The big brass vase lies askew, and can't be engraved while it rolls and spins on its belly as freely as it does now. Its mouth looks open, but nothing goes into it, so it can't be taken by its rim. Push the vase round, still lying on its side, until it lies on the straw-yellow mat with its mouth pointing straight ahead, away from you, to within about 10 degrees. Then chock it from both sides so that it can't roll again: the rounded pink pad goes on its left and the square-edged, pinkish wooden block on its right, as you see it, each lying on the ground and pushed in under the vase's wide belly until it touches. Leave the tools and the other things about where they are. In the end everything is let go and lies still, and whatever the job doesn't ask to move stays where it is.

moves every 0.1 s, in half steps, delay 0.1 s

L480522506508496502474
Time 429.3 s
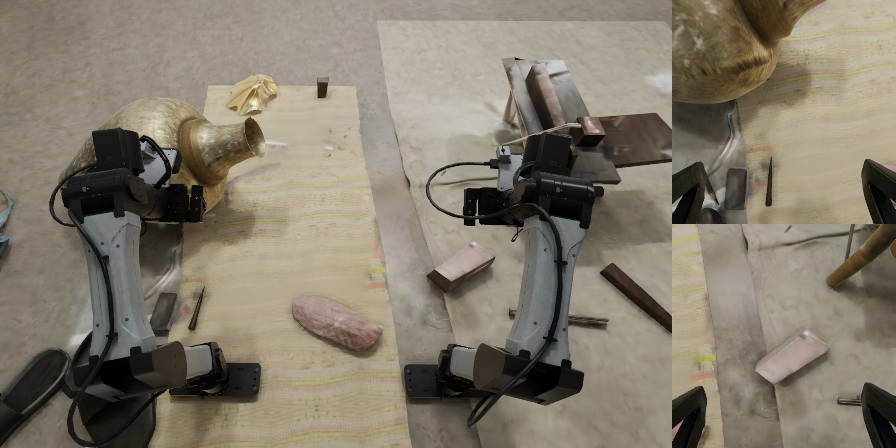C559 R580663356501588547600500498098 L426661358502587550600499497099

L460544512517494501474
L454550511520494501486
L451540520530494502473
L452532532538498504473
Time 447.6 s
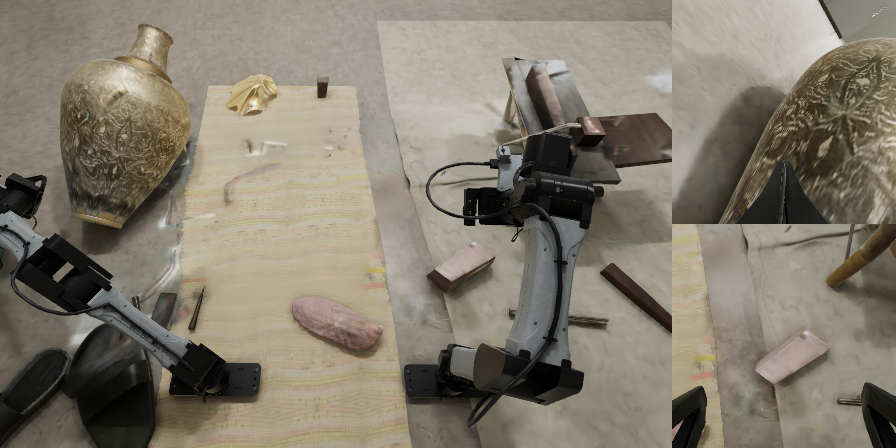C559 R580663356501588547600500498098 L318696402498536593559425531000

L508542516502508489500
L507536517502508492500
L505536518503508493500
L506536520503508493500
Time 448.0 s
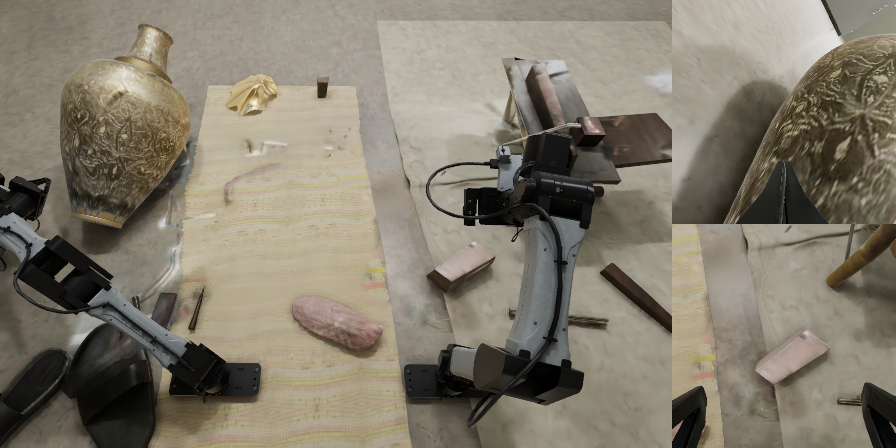C559 R580663356501588547600500498098 L317700403500536593556422530000

L510536519501508494500
L509534521501506494500
L509530518501506494500
L507526514502506496500
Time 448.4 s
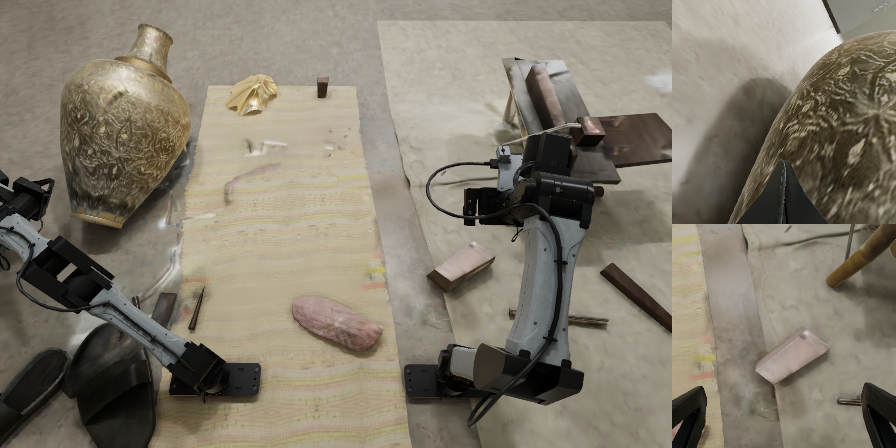C559 R580663356501588547600500498098 L318703405502536593554421529000

L505522511502506496500
L506520508503506498500
L506520508
L506522508
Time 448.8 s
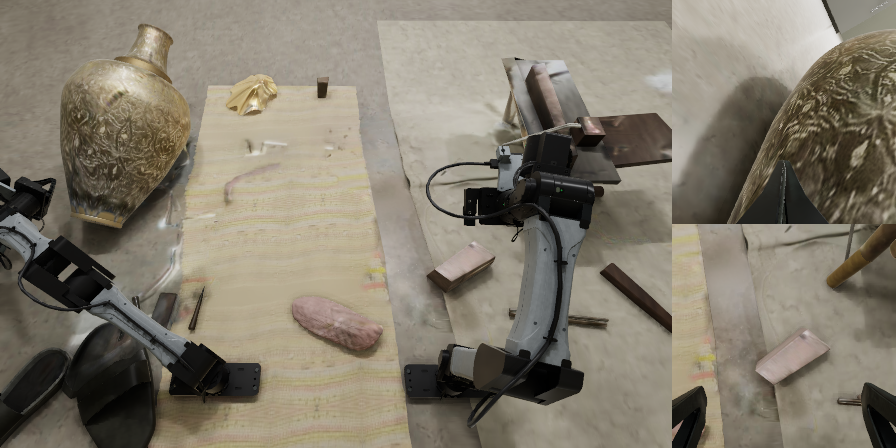C559 R580663356501588547600500498098 L318703405503536593554421528000

L504520507
L503514505
L502502503
L499492503
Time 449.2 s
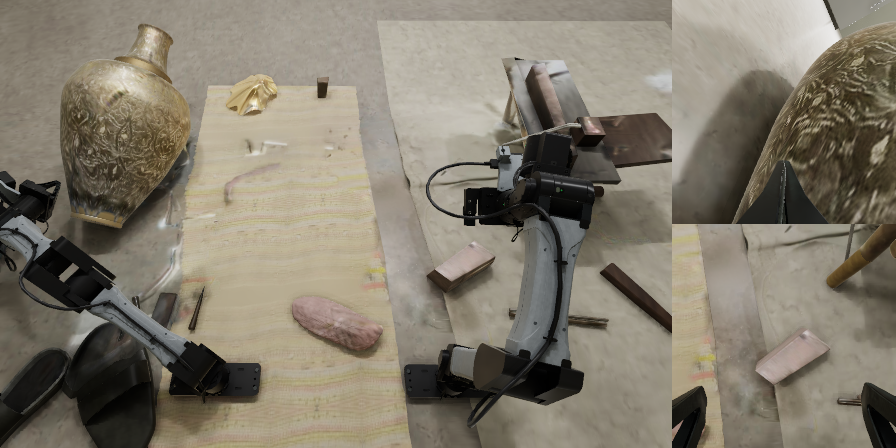C559 R580663356501588547600500498098 L319707406505535593553420527000

L498492501
L498494501
L500494500
L500496500
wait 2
L511500509
L524504518
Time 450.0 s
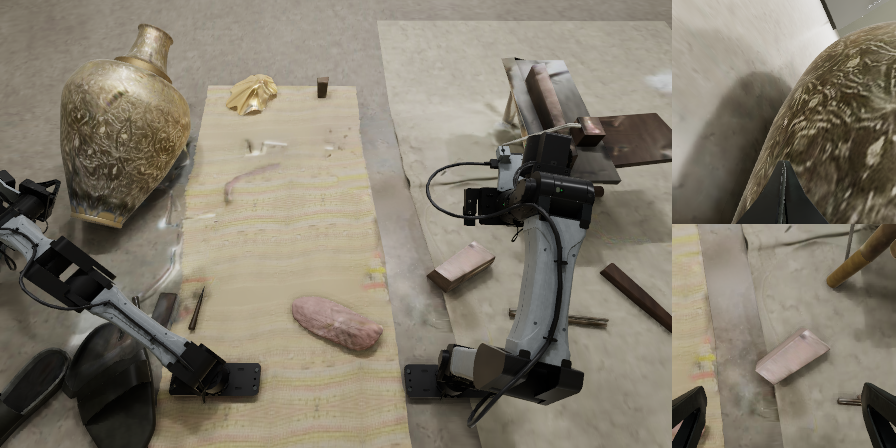C559 R580663356501588547600500498098 L319706406506534594554420526000

L535506520497500499500
L539496520
L540460507496500508500
L555448500491506508500
